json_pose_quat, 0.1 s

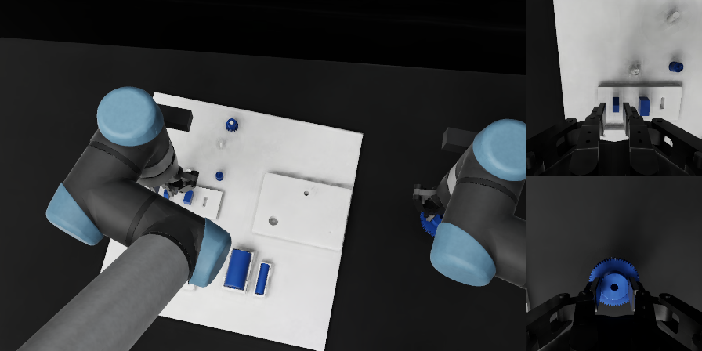R 545 -310 70, -1 1 -100, -13 -99 -1, 31. L 563 146 56, 0 0 -100, -13 -99 0, 21. Camera 248 -43 1069, 32 2 -95, 8 -100 0
{"right": {"position": [0.545, -0.310, 0.070], "rotation": [0.003, -0.998, 0.065, 0.004], "gripper": 0.031}, "left": {"position": [0.563, 0.146, 0.056], "rotation": [0.001, 0.998, -0.067, 0.002], "gripper": 0.021}}

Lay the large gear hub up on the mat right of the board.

{"right": {"position": [0.530, -0.350, 0.040], "rotation": [0.002, -0.998, 0.066, 0.001], "gripper": 0.000}}
